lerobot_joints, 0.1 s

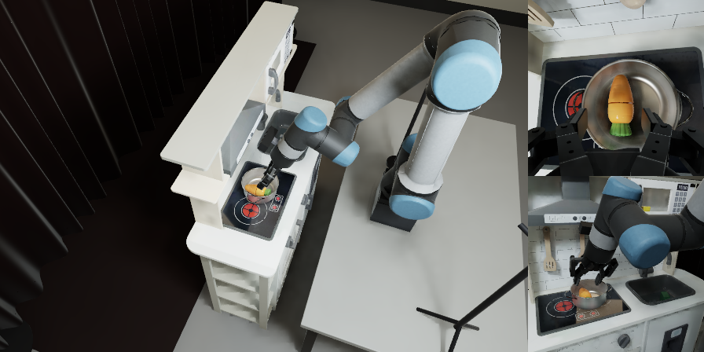R joints -180 -86 144 -171 -81 4, 429 176 93, 40 16 -90, 1 -98 -18, 56. Camera 180 884 1077, 20 -58 -79, -94 -34 1
{"j1.pos": -179.8, "j2.pos": -86.3, "j3.pos": 143.6, "j4.pos": -171.3, "j5.pos": -80.8, "j6.pos": 4.0, "grip.pos": 66}

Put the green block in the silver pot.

{"j1.pos": -181.0, "j2.pos": -86.8, "j3.pos": 143.9, "j4.pos": -170.6, "j5.pos": -83.0, "j6.pos": 4.6, "grip.pos": 66}
